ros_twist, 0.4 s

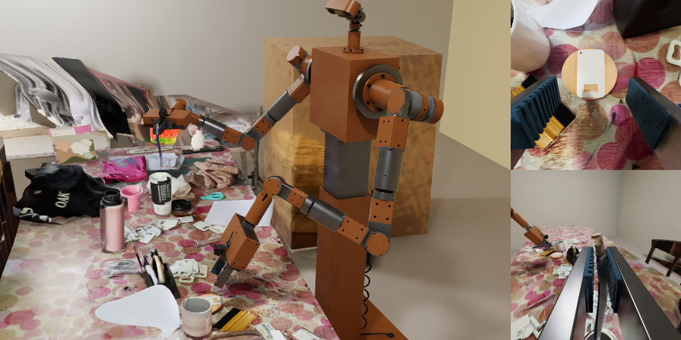R 590 -309 327, 50 86 -10, 87 -50 0, 10. L 564 338 91, 50 -7 -86, -14 -99 0, 57. Camera 945 1677 904, -32 -88 -34, -94 34 0

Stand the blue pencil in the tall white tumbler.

right_twist: {linear: {x: -0.007, y: 0.004, z: -0.312}, angular: {x: 0.00, y: 0.00, z: 0.00}}
right_gripper: {position: 0.003}
left_twist: {linear: {x: 0.000, y: 0.000, z: 0.000}, angular: {x: 0.00, y: 0.00, z: 0.00}}
left_gripper: {position: 0.058}
